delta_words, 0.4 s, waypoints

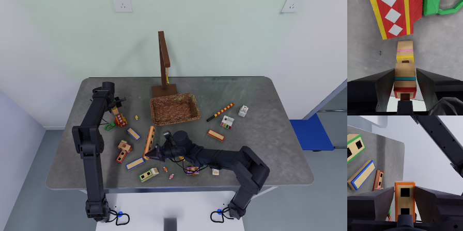R -113 802 312, -96 27 -6, -26 -96 -7, 31. L -356 873 647, -17 88 43, -92 1 -39, 31. Camera 955, 1 83 56, 100 -1 0

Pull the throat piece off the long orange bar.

R right 0 tipaway 0 close 31 L down 6 tipaway 0 close 31
